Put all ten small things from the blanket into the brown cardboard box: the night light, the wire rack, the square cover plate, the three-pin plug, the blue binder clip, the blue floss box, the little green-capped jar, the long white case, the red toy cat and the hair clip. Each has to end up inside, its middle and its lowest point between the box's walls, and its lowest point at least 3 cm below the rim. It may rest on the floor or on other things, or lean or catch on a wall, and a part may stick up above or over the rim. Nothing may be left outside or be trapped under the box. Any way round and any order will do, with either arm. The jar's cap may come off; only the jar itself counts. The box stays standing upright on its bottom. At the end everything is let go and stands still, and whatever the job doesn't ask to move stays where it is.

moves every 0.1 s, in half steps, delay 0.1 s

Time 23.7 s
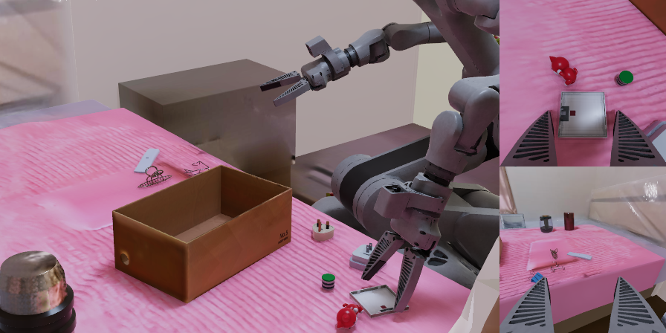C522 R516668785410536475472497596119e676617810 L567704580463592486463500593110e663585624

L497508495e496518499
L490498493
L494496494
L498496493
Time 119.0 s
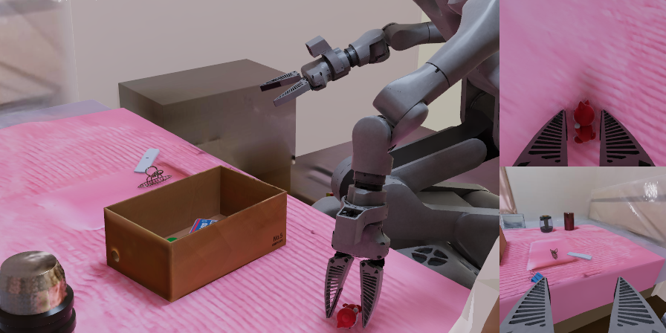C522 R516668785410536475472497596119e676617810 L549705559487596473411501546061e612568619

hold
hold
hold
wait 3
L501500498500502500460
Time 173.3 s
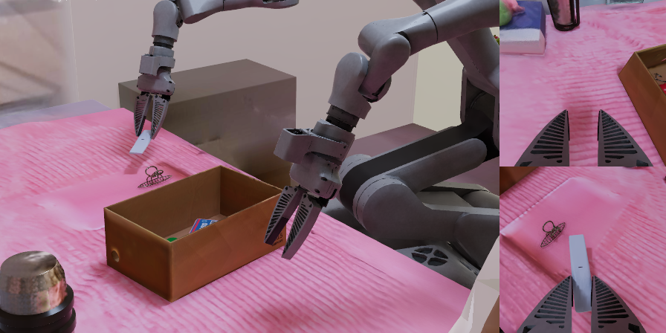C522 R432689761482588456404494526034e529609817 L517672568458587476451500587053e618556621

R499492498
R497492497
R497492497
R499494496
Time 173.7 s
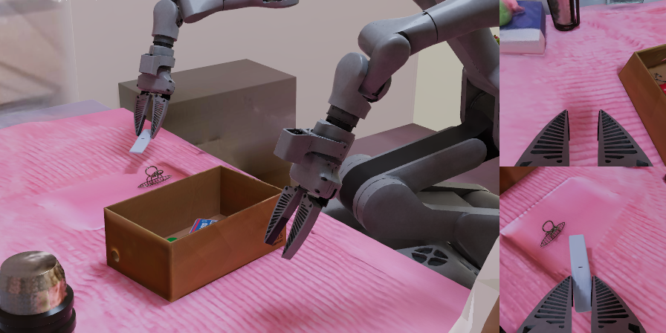C522 R431689761482588456404494527034e529609818 L517672568458587476451500587053e618556621

R499494496
R499496498
R498496499
R498496499
R498496499
R499498498
hold
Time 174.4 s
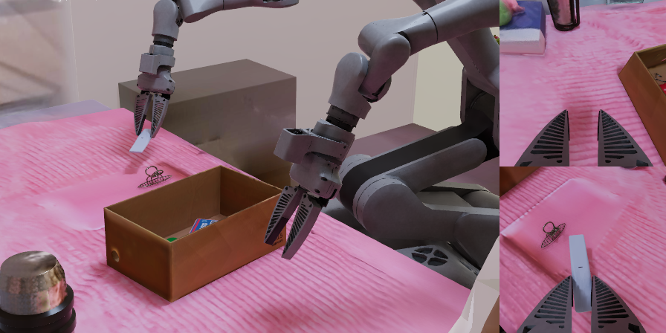C522 R432688761482588455404494527034e529608818 L517672568458587476451500587053e618556621

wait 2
R509482478500502500490
R520466456
R525462447500504500490
R523466444500508500490
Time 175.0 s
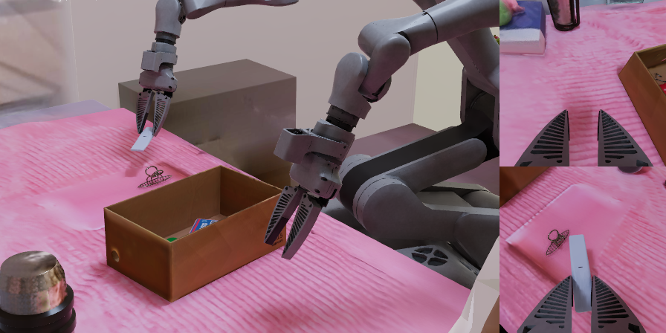C522 R434684755482588455404494528034e529607819 L517672568458587476451500587053e618556621

R526472443500508500490
R528474444500508500490
R528478442500510500490
R531482440501510498490
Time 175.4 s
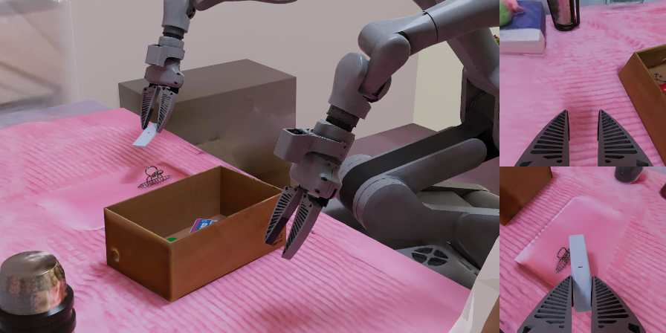C522 R439678743478587456406494535034e528606818 L517672568458587476451500587053e618556621

R533486439501510496490
R534484437501510498490
R534486435501510498490
R536490438501510498490
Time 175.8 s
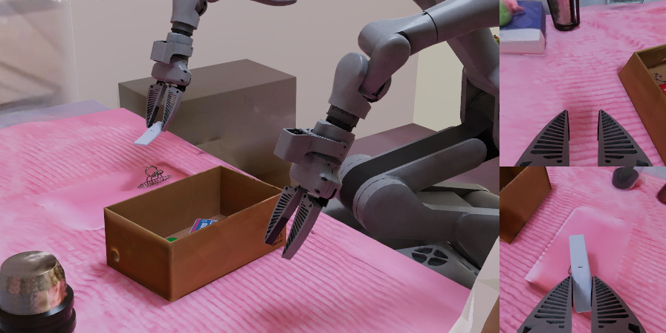C522 R444672731475587458410495543034e527607812 L517672568458587476451500587053e618556621

R536490438499510498490
R538492436499510496490
R538496436501510496490
R527484439502512501490
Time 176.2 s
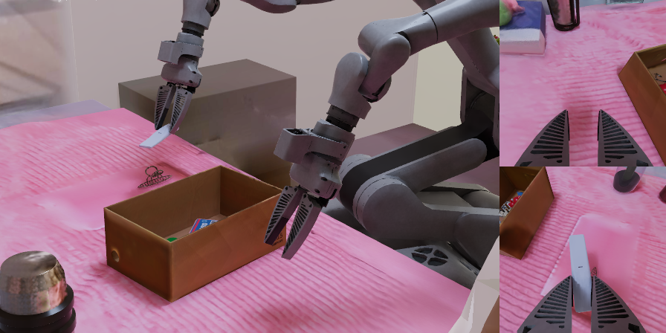C522 R451669718473587459414498550034e526608803 L517672568458587476451500587053e618556621

R525488445504512501490
R525490445502512499490
R528496444502512499490
R528496442502512499490
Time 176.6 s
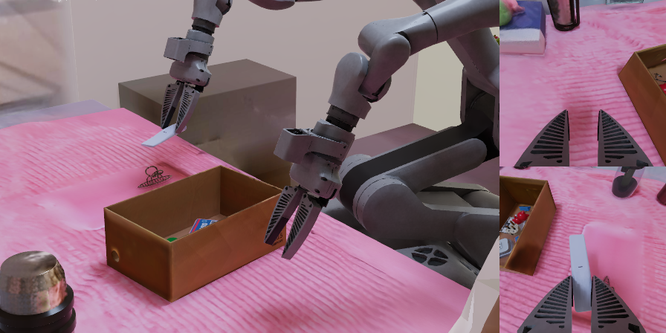C522 R456665706470587461419498559034e525605795 L517672568458587476451500587053e618556621

R530492436501510498490e503492455
R533494435501510498490e502486465
R523492440499512502490
R523494438499512502490
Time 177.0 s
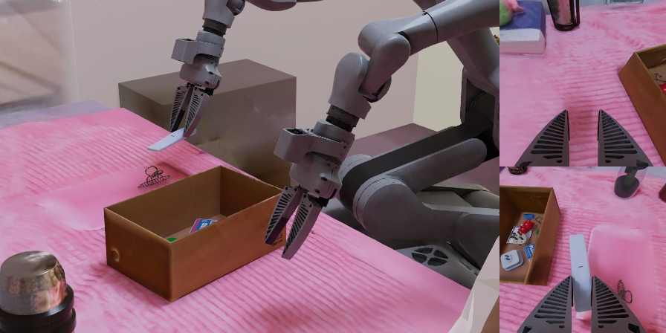C522 R462662693468587463424500565034e525603785 L517672568458587476451500587053e618556621

R529504438502510499490
R532506437502510499490e507478458
R530504436502510501490e505476464
R519494439501510502490
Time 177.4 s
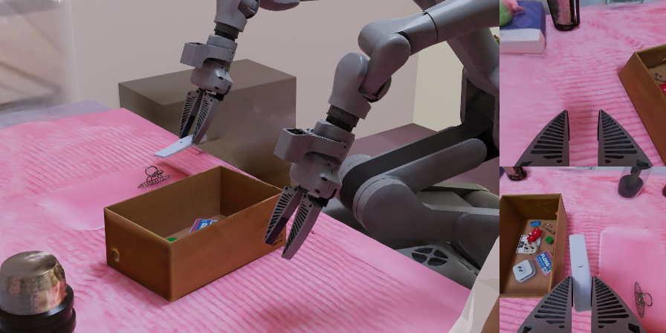C522 R468661680466588466429501571034e527602776 L517672568458587476451500587053e618556621

R525504439501508502490
R529514438502508501490
R531524438e518482453
R531526440e520478456
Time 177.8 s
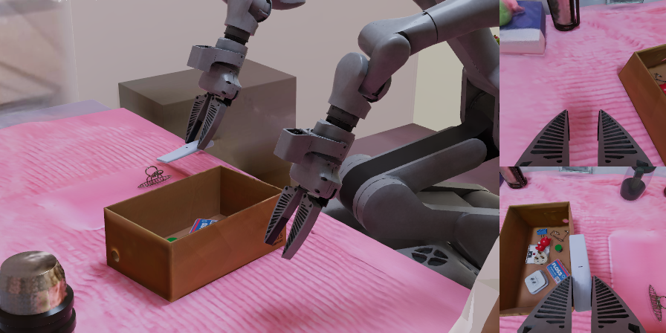C522 R474662667465588467434501575034e531599766 L517672568458587476451500587053e618556621

R519520443
R521534446
R517554459
R514564469
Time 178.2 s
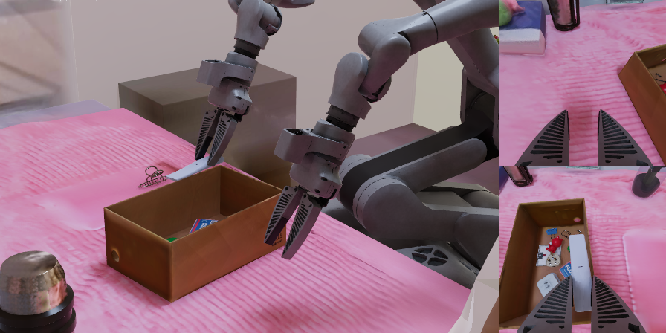C522 R479666655465588467434502575034e536597757 L517672568458587476451500587053e618556621

R508576481
R505580489e519526487
R504576495e516526490
R499560496
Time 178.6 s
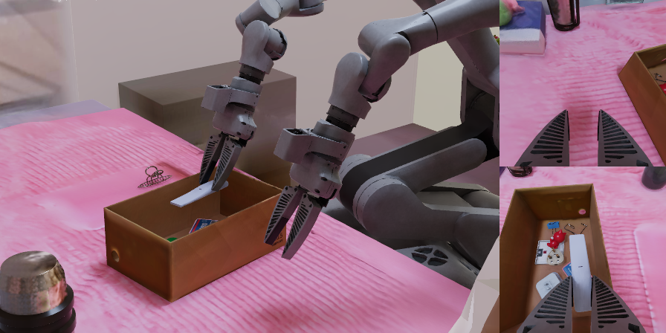C522 R481679651465588467434501575034e541601752 L517672568458587476451500587053e618556621

R498552499
R497534503
R496530505
R491532508
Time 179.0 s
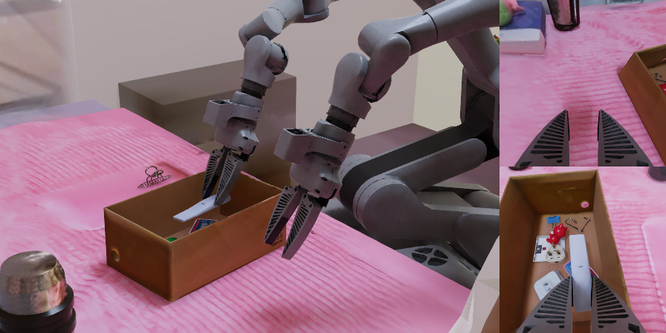C522 R482686649465588467434502575034e544604749 L517672568458587476451500587053e618556621

R493532508
R494528506
R494524506
R492522506
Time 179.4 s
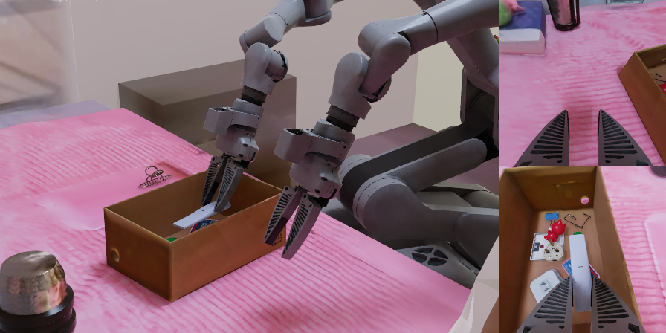C522 R483690649465588467434502575033e545605749 L517672568458587476451500587053e618556621

R491520508
R494520506
R491520508
R491516508
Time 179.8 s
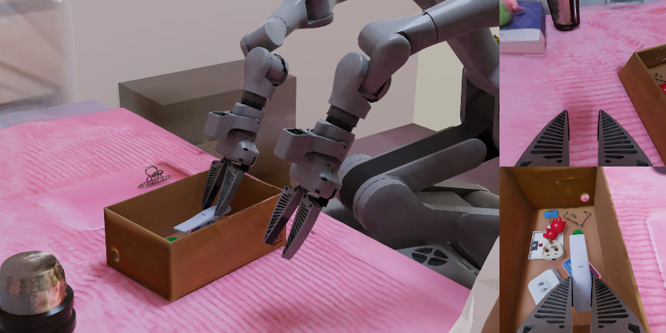C522 R483693649465588467434502575033e547606748 L517672568458587476451500587053e618556621

R491512508
R491510508
R491510508
R491508508
R491508508
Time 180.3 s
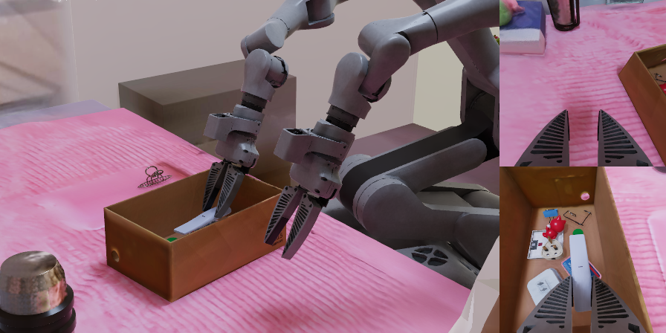C522 R483694649465588467434502575033e547607748 L517672568458587476451500587053e618556621

R494506505
R497504503
hold
hold
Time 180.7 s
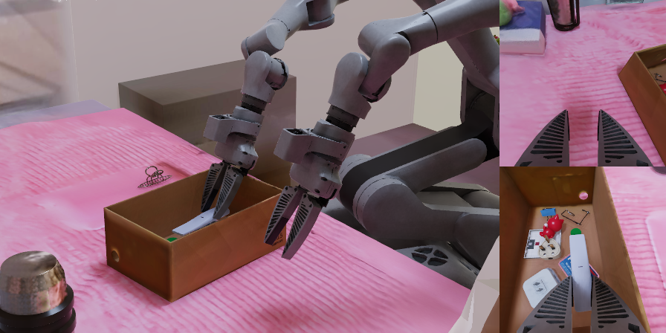C522 R482694650464588468434500575033e547607748 L517672568458587476451500587053e618556621

hold
hold
R498500501500500500516
R498500501500500500516
R500500500500500500515
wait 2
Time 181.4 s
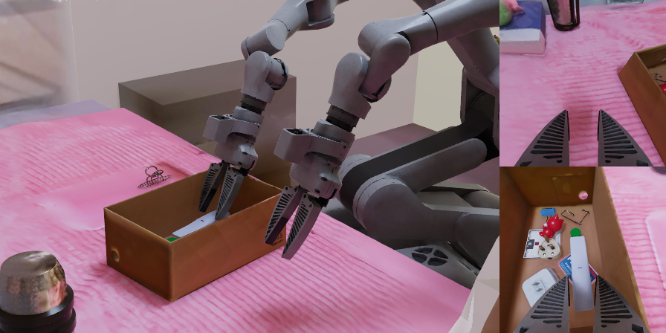C522 R482695650464588468434500575047e547607748 L517672568458587476451500587053e618556621

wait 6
R499458504
R498418508
R492390506
R491388510
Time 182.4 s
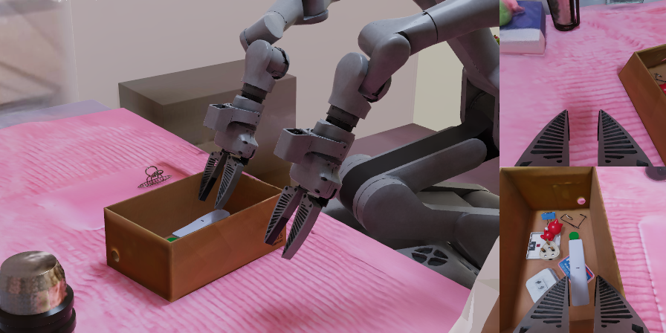C522 R481686652463588469434499575048e542604751 L517672568458587476451500587053e618556621

R488392517
R484398524
R479420533
R477438541496500501500
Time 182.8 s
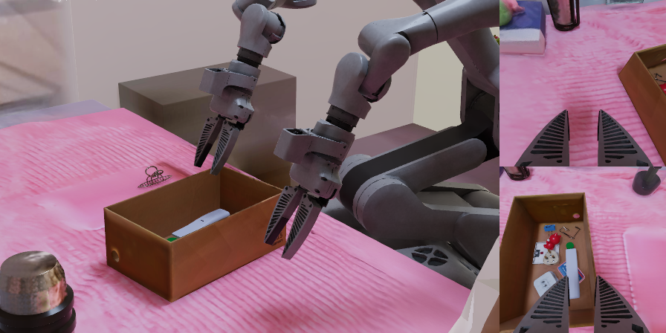C522 R479668657463588470434498575048e535597758 L517672568458587476451500587053e618556621

R477460549e457484573
R473474554494500500500
R464492562
R468504563497502503500
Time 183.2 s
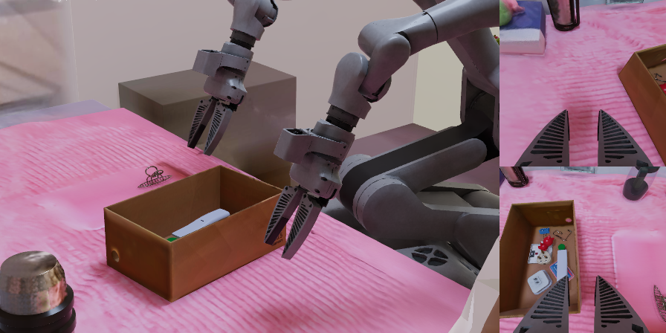C522 R474662668463587467434500575048e528594770 L517672568458587476451500587053e618556621

R471512560e475490574
R471514560e480484573
R465504558495502503500
R469510560
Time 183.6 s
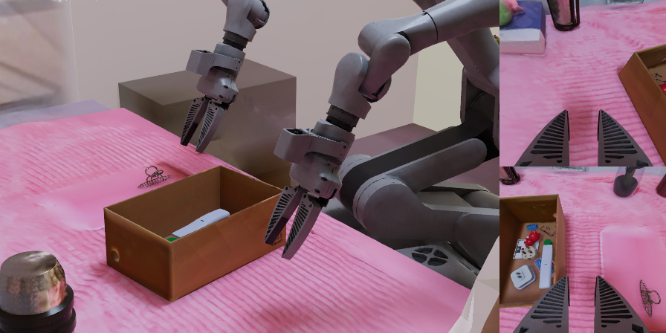C522 R469665680462586466434500575048e524594784 L517672568458587476451500587053e618556621

R472522563
R474524563499500502500
R476526564499500502500e499500565
R476530564498500501500e502500563
